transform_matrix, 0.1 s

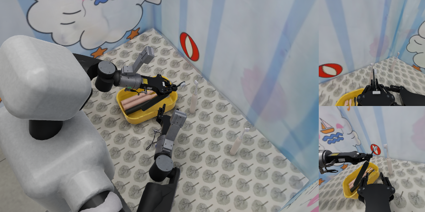R 396 36 142, 69 69 -22, 62 -72 -33, 45. L 445 82 196, 78 -48 -40, -49 -87 8, 9. Camera 12 -403 1118, 32 42 -85, 80 -60 0
right matrix: 0.388 0.615 0.686 0.396 -0.089 -0.716 0.692 0.036 0.918 -0.330 -0.223 0.142; gripper: 0.045
left matrix: 0.387 -0.487 0.783 0.445 -0.131 -0.869 -0.477 0.082 0.913 0.082 -0.400 0.196; gripper: 0.009

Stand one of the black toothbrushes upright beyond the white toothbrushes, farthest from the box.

right matrix: 0.437 0.640 0.633 0.378 -0.126 -0.653 0.747 0.038 0.891 -0.406 -0.205 0.153; gripper: 0.046
left matrix: 0.262 -0.549 0.794 0.430 -0.103 -0.834 -0.542 0.072 0.959 0.060 -0.275 0.206; gripper: 0.000
